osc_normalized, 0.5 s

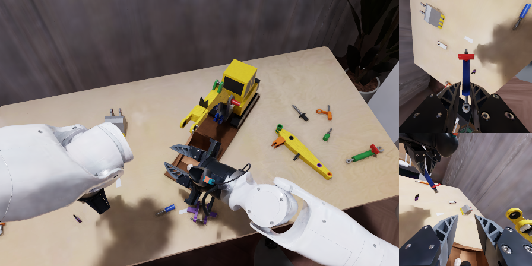R 425 43 185, 69 67 -26, 70 -53 48, 33. L 391 259 182, 24 34 -91, -83 -42 -38, 16. Camera 84 62 819, 52 -12 -84, -23 -97 0

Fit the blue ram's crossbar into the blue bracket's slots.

[-0.090, 0.410, 0.092, 0.095, -0.157, 0.031, 0.20, 0.188, -0.200, 0.201, 0.143, 0.277, -0.438, 1.00]
